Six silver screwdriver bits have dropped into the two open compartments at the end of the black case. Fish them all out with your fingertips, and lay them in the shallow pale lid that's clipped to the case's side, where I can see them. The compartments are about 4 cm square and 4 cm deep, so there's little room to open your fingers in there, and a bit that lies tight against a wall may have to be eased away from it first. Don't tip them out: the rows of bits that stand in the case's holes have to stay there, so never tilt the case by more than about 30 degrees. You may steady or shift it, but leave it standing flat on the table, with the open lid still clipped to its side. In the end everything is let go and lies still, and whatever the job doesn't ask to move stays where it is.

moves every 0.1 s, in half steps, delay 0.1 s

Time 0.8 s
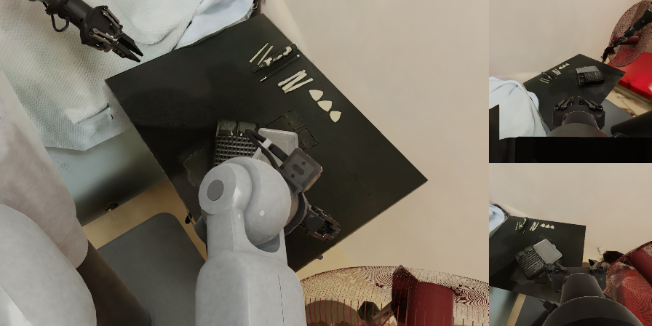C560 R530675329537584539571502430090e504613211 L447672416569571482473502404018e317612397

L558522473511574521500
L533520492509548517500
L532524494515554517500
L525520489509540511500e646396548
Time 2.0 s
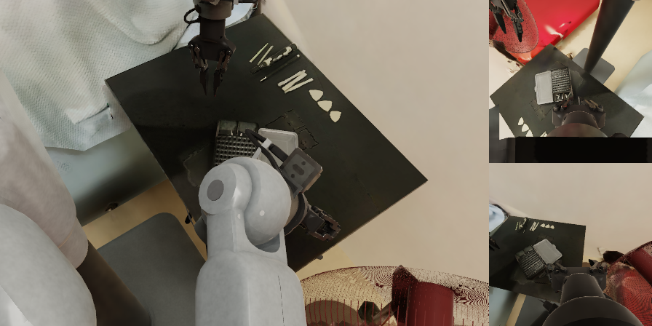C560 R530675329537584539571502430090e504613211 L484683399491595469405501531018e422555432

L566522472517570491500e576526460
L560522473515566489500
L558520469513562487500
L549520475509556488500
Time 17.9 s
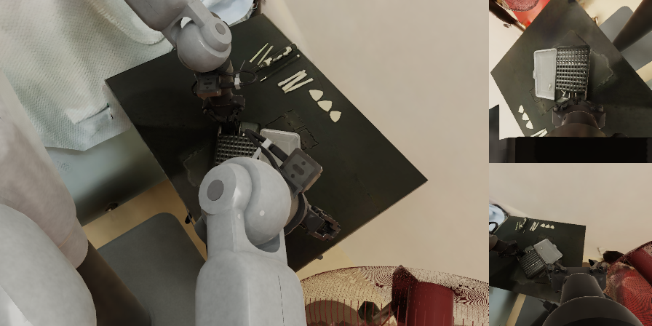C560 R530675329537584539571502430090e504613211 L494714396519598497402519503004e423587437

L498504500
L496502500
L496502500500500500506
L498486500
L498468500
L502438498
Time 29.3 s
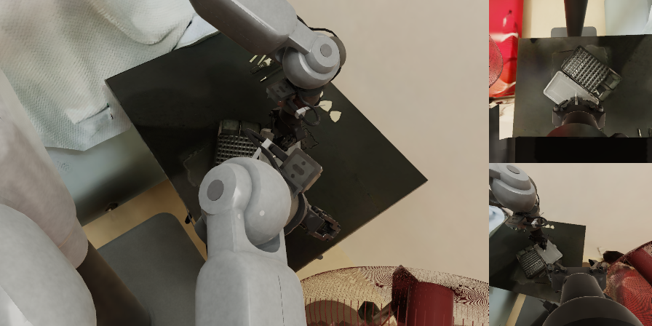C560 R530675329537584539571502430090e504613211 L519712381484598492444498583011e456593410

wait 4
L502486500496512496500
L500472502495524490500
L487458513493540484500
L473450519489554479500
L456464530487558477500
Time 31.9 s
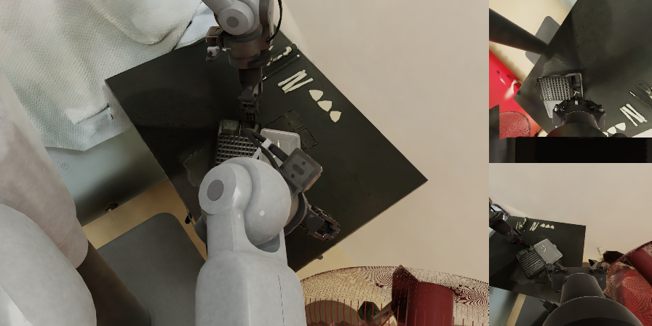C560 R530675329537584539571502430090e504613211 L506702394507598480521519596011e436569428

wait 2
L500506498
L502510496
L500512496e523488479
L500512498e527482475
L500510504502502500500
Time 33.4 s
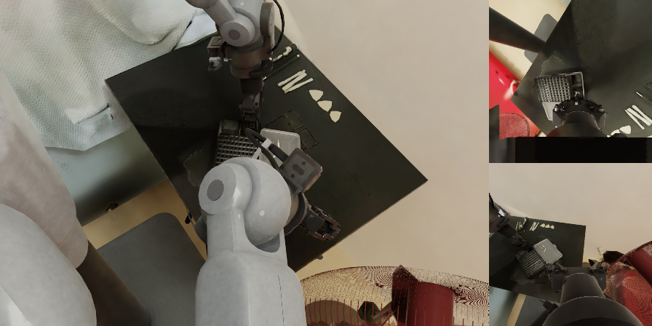C560 R530675329537584539571502430090e504613211 L507708392507598479522519596011e443568423

L500514498
L500514500
L500510500
L500508500
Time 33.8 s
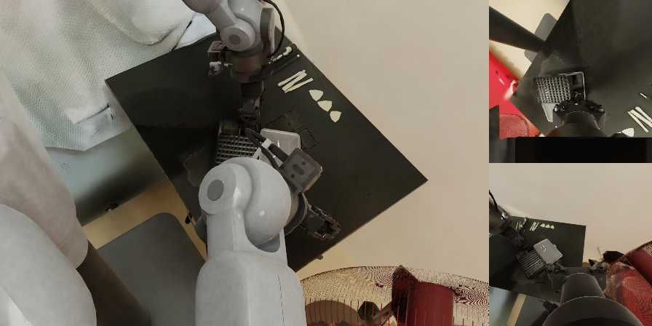C560 R530675329537584539571502430090e504613211 L507710392507598479521519596011e443569423

L502510500
L500510500
L500510500
L500510502
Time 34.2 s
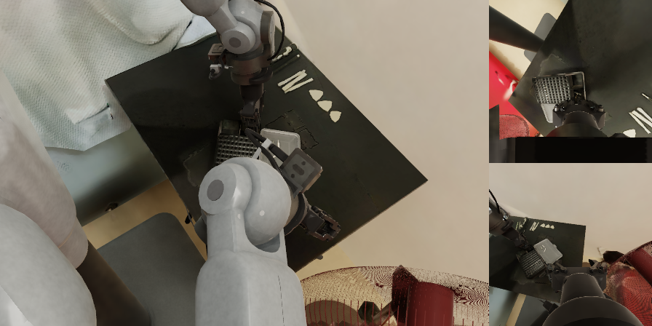C560 R530675329537584539571502430090e504613211 L507711391507598479521519596011e444570423

L500510502
L500508502
L500508500
L500508500
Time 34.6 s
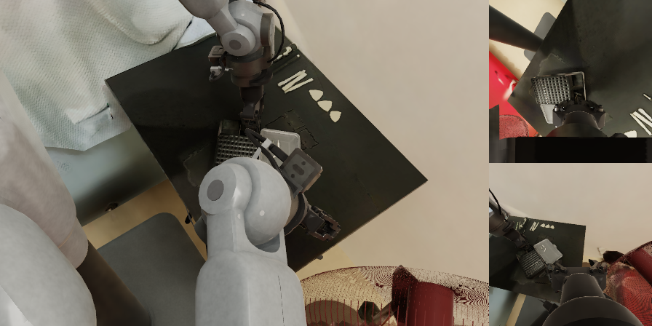C560 R530675329537584539571502430090e504613211 L507712391507598479521519596011e444571422

L500508500
L500506500
L500506500
L500504500
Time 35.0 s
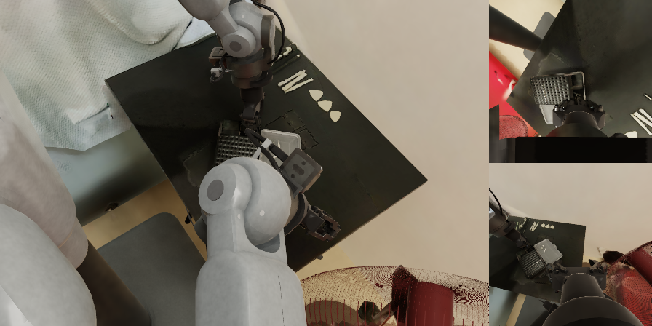C560 R530675329537584539571502430090e504613211 L507713391507598479521519596011e445572422

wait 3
L498504500
L500504500
L500506500
L500506500
L498504500500502500495
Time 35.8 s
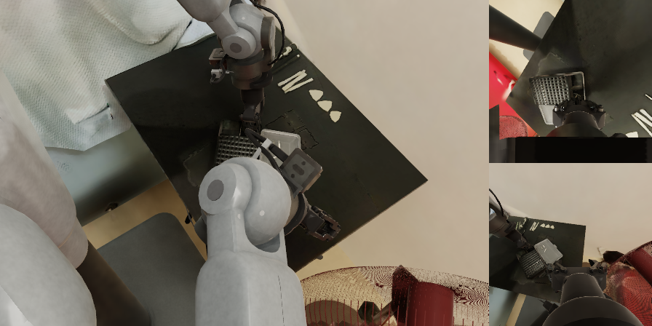C560 R530675329537584539571502430090e504613211 L507714391507598479521519596009e445573422

L498502500500502500495
L498502500500500500495
hold
hold
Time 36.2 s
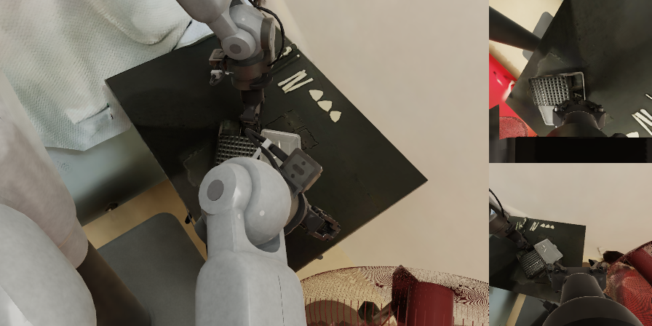C560 R530675329537584539571502430090e504613211 L507714391507598480522519596003e445573422

L500500500
L500500500500500500506
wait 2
L498486502
L498474504
L497440514
L497414520
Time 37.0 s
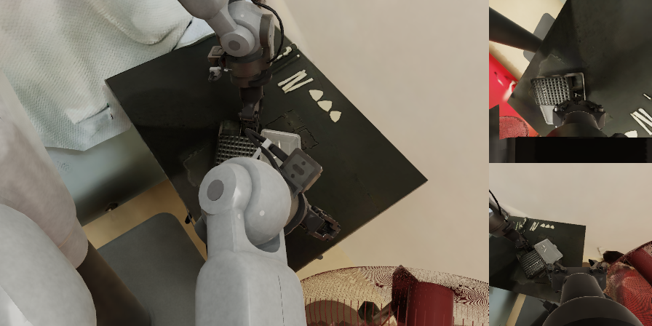C560 R530675329537584539571502430090e504613211 L506711392506598480522519596003e444570423

L501438512
L502478500
L498498494
hold
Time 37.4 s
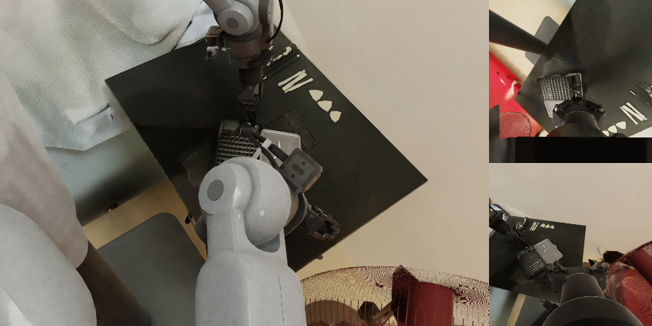C560 R530675329537584539571502430090e504613211 L506702394507598480522518596003e441563424

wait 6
L513500485504488500500
L524500467508476500500
L538502436514462501500
L546508422518452499500
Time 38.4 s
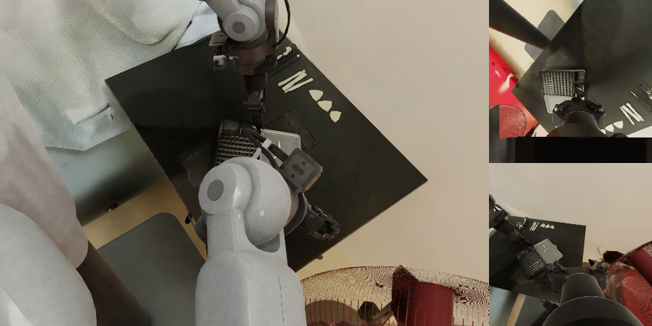C560 R530675329537584539571502430090e504613211 L510701390509599486507514599003e444564421

L544522422518454499500
L538538436516456501500e548574463
L524544465512464501500e525586487
L511544479506472500500
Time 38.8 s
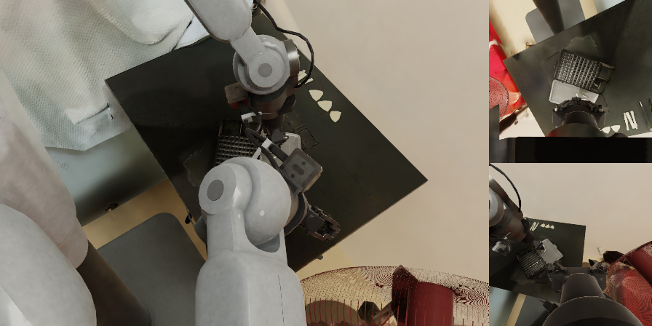C560 R530675329537584539571502430090e504613211 L518706377511599502474501597003e454572412

L504530496506484500500
L502514498504494500500e491546514
L502504502502496498514e485536521
L500504498498496500507
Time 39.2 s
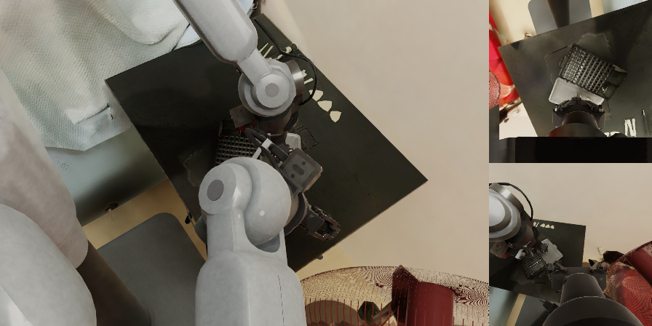C560 R530675329537584539571502430090e504613211 L519711376511599507464497593005e455581412

hold
hold
hold
hold
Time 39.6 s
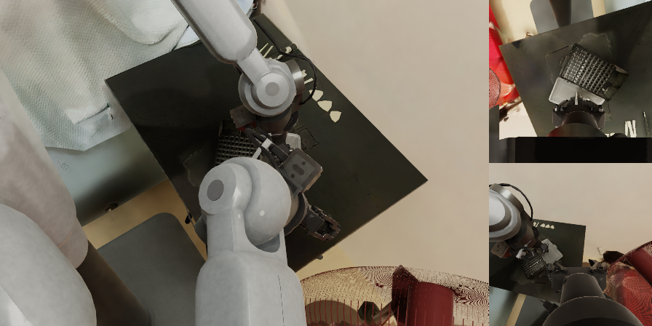C560 R530675329537584539571502430090e504613211 L520712375511599506463498593011e454583413

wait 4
L496480504496486502500
L494460508492472504500
L478450535486456503500e447500557
L459454558482444505500e424506576
L444476567480440507500
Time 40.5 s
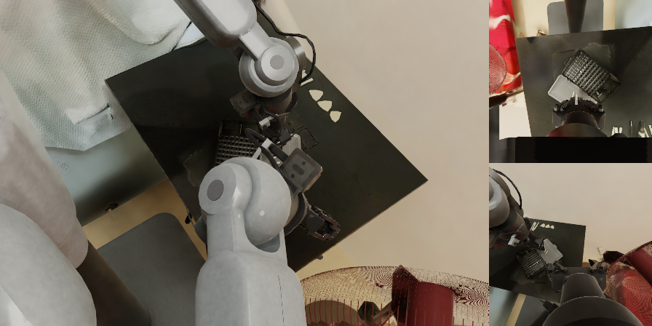C560 R530675329537584539571502430090e504613211 L515704380507600501442503581011e448582420

L449490557482446507500
L457500546486458507500
L468502536490468505500
L483502519494482502500
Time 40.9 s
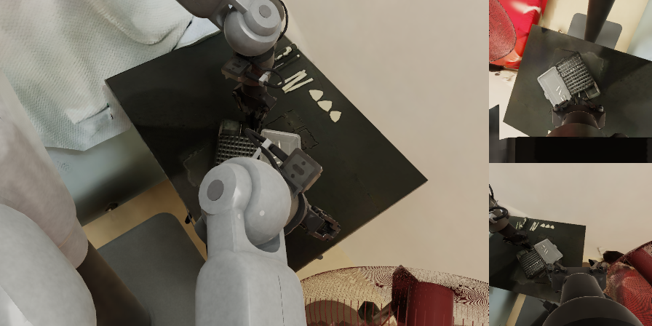C560 R530675329537584539571502430090e504613211 L506703391503600491417507555011e435584431

L491500510498492500500
hold
hold
hold
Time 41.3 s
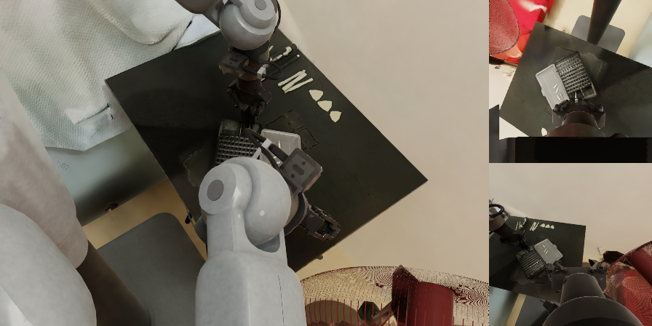C560 R530675329537584539571502430090e504613211 L504703393503599490413508550011e432585433

hold
L502514500500492500500
L504530500502484500500
L502538500502488500500
L502536496
L500528500
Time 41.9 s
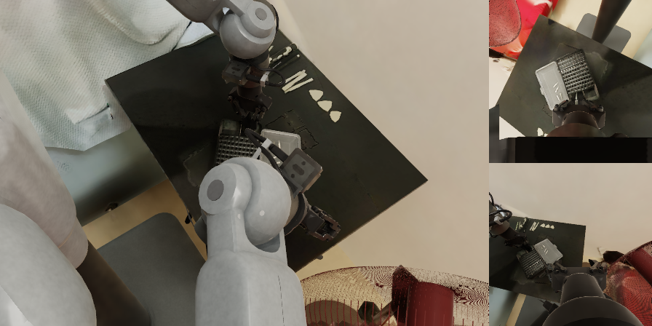C560 R530675329537584539571502430090e504613211 L505708393504599490410508543011e433587432

L500522502e515496491
L500516504e515490491
L500512506
L502510504
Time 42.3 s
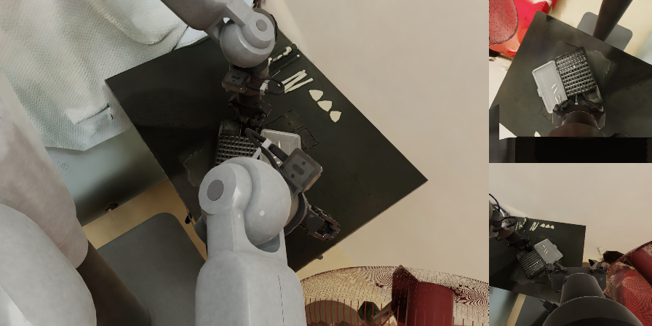C560 R530675329537584539571502430090e504613211 L504712392504599490410508543011e435588430

L502510502
L498512500
L498514502
L500510502500502500495e510492493
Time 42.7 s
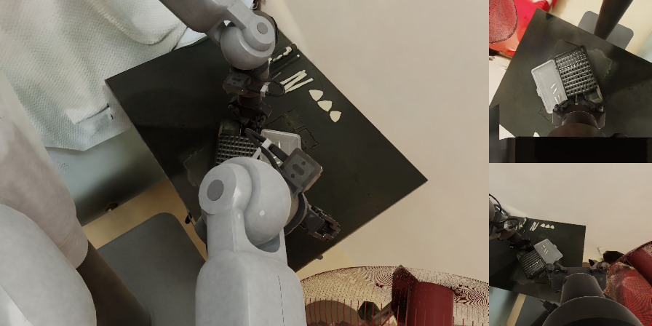C560 R530675329537584539571502430090e504613211 L505714392504599490410508542011e436589430

L500506504500502500495e510490495
L496504504502500502495
L496504504502500502495
L498504504502500500495
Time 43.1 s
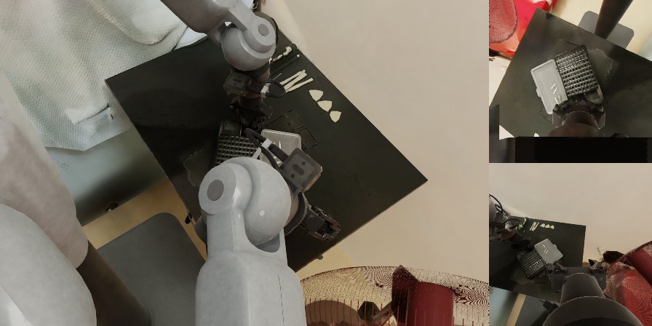C560 R530675329537584539571502430090e504613211 L505714392504599490410508543006e437588429

L496504504500500500495
L496486504500500500506
L496470504
L500440502
L504420500
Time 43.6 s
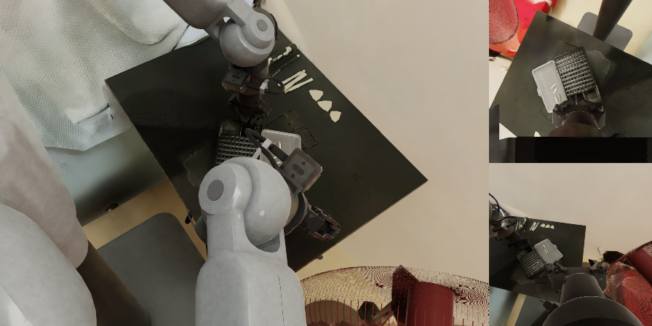C560 R530675329537584539571502430090e504613211 L504710392504599490410508543006e436585430

L508444500
L504482500
L496502500
L496502502
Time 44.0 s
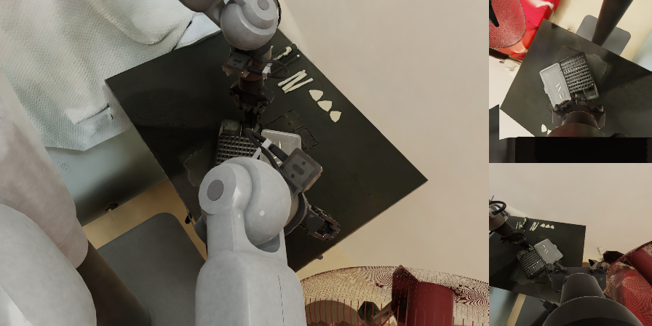C560 R530675329537584539571502430090e504613211 L505702392504599490410508543006e435580431

L496502502
L496502502
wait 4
L511500483500514504500
L522498463500526506500
L544500436502542508500
L552504423501552510500
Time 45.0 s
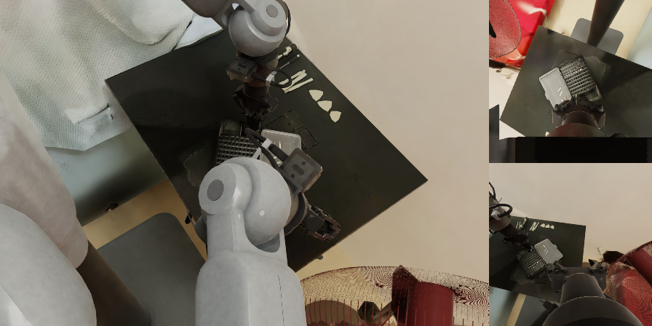C560 R530675329537584539571502430090e504613211 L507702387499599490417505555006e440581426

L554518423499552510500
L548530437499548510500e564554427
L532540466502536506500e539558448
L521540479500526504500
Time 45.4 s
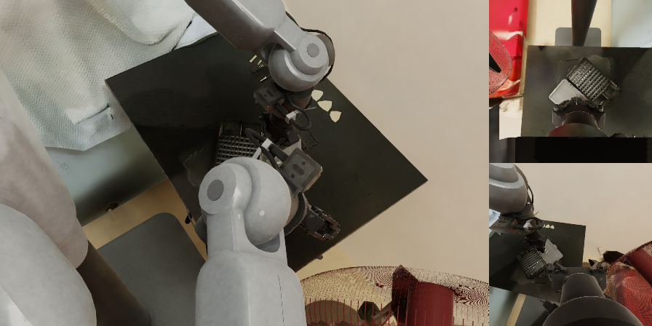C560 R530675329537584539571502430090e504613211 L515706373487599493442499582006e455587413

L510526497500516504500
L506514498500506500500
L504506502500502500514e496512502
L500502500500500500505e496510504
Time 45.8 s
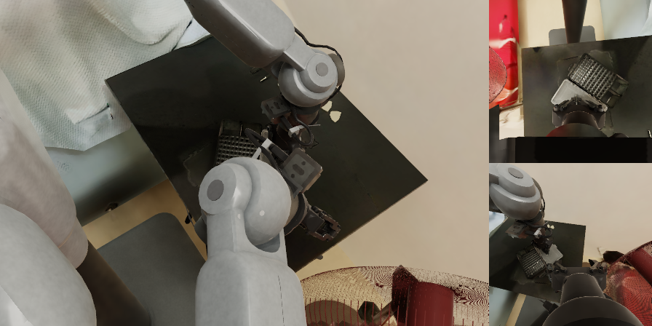C560 R530675329537584539571502430090e504613211 L517711371485599494451497587007e458592408

L504500498
L504498500
L504498498
L504498498
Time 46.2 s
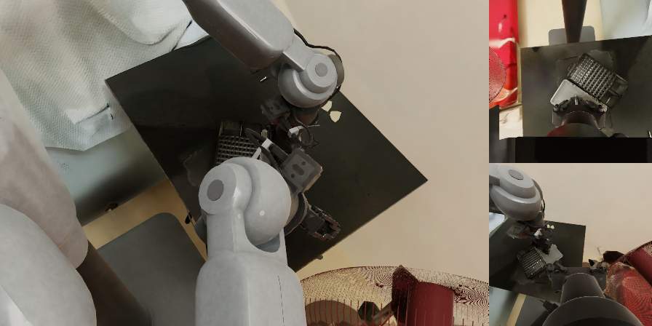C560 R530675329537584539571502430090e504613211 L517711371485599494451497587011e457593408

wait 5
L500482500502508500500
L498464500506516498500
L498434508514528495500
L491414514520536495500
L472426541522542495500e476450533
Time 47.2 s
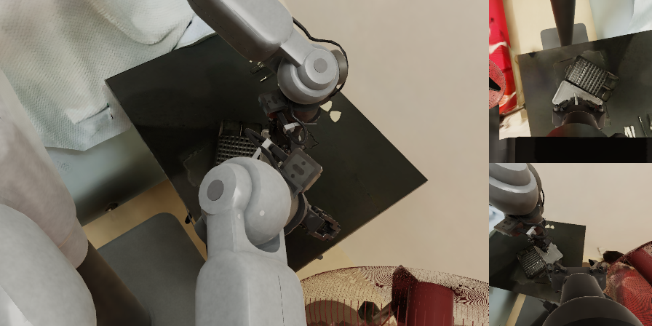C560 R530675329537584539571502430090e504613211 L517702372487599503464492593011e457587410

L452448563522544495500e459464550
L442494567520540497500
L447524561520538497500
L447542549516532501500
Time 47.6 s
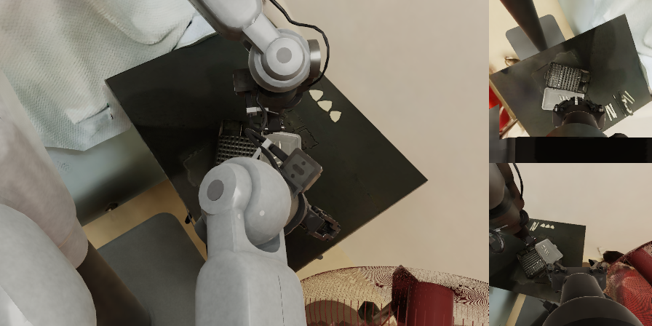C560 R530675329537584539571502430090e504613211 L510694386495597523492477597011e451579417

L456540540512526501500
L469530524508518500500
L473524519506512500500
L485514509504508500500e504488496
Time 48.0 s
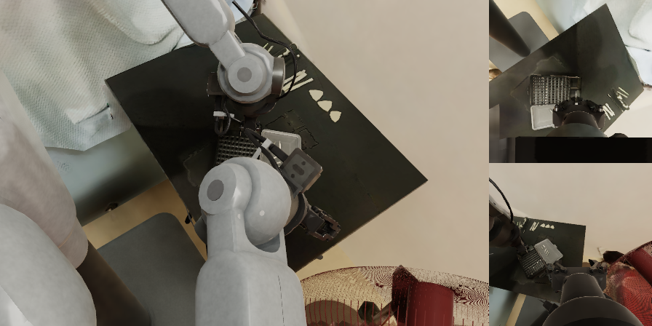C560 R530675329537584539571502430090e504613211 L504701393501595532508468595011e447581421

L490508503e508482492
L498500504
L498500504
hold
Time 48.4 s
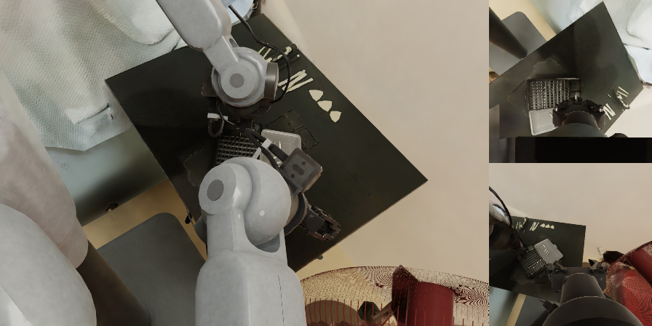C560 R530675329537584539571502430090e504613211 L502703394501594533510467594011e448580420

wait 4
L500514504
L502526508
L500524508
L500520508
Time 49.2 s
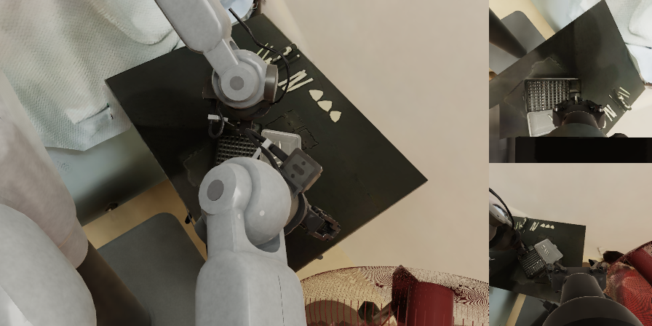C560 R530675329537584539571502430090e504613211 L502705395501594533510467594011e448581420

L502518506e509500490
L500518506e511498491
L502510506
L504508508
